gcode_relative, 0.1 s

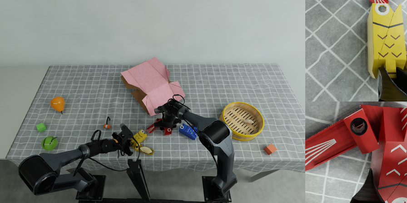R 289 -69 26, -2 -1 -100, 22 -98 1, 39. L 197 127 43, 37 -41 -84, -73 -68 1, 12. Camera -154 -21 939, 57 3 -82, 2 -100 -2

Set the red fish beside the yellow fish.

T1 G91 G1 X0.0 Y0.0 Z0.0 A0.0 B0.0 C0.0 S0.0
T2 G91 G1 X0.0 Y0.0 Z0.0 A0.0 B0.0 C0.0 S0.0
